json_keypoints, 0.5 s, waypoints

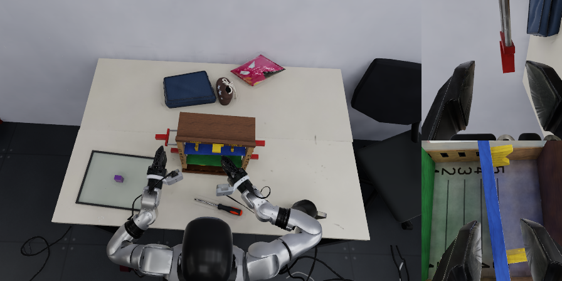R 323 -40 195, 79 61 0, -1 1 100, 36. L 344 169 203, 99 -12 2, 2 -2 -100, 45. Camera -18 10 1096, 42 -1 -91, 3 -100 2
{"right": {"points": [227.8, -114.0, 194.0, 322.8, -40.5, 166.7, 322.3, -40.3, 222.5]}, "left": {"points": [224.8, 183.6, 199.8, 344.5, 168.4, 170.3, 343.2, 169.4, 234.8]}}

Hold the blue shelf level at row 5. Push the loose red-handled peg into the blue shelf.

{"right": {"points": [228.1, -114.9, 193.0, 323.3, -41.8, 164.9, 323.0, -41.4, 221.1]}, "left": {"points": [244.7, 191.5, 196.1, 364.4, 184.2, 163.2, 364.7, 184.5, 227.9]}}
